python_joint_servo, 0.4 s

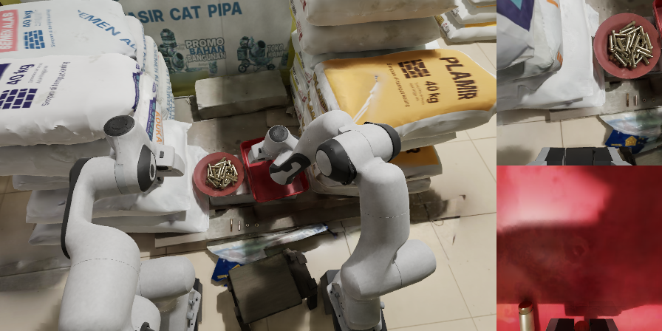R joints 15 40 6 -118 -34 170 -95, 555 -68 131, 23 5 -97, -21 98 0, 9. L joints 7 -50 -6 -158 -5 111 52, 302 322 473, 5 0 -100, -3 -100 0, 17. Camera -152 43 1302, 50 -1 -87, -5 -100 -2
right.servo_j([0.254, 0.696, 0.110, -2.062, -0.591, 2.962, -1.658])
right.gripper.move(0.009)
left.servo_j([0.124, -0.873, -0.106, -2.758, -0.092, 1.942, 0.906])
left.gripper.move(0.017)

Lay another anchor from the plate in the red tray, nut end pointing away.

right.gripper.move(0.024)
left.gripper.move(0.018)
